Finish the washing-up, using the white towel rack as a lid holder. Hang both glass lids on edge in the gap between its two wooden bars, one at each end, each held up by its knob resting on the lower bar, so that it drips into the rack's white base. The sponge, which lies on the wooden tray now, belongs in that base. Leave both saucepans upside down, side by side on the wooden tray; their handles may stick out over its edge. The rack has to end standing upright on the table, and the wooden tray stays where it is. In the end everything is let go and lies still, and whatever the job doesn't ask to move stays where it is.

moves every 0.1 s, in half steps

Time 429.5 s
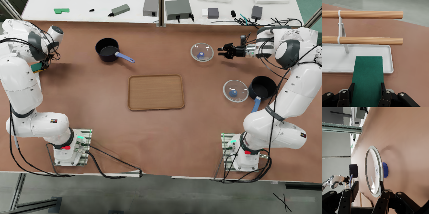C568 R604767467411537527536593489045e649654368 L288779439435571474463500593050e357650373

L480508494
L484506496
L490504496
L494502498
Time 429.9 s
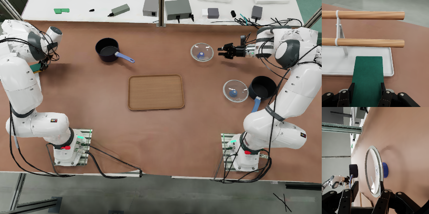C568 R604767467411537527536593489045e649654368 L286780439435571474463500593050e357650373

hold
hold
R492516502 L480504490
R482534504 L462508482
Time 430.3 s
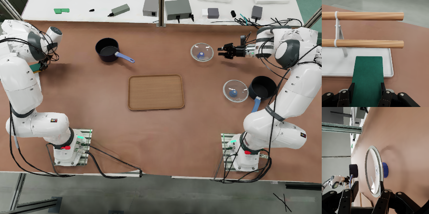C568 R604767467411537527536593489045e648655369 L285780439434571474463500593050e356650373

R474552506 L444512472
R466568510 L434514466
R462568514 L434514466
R464558520 L444510468496500498490
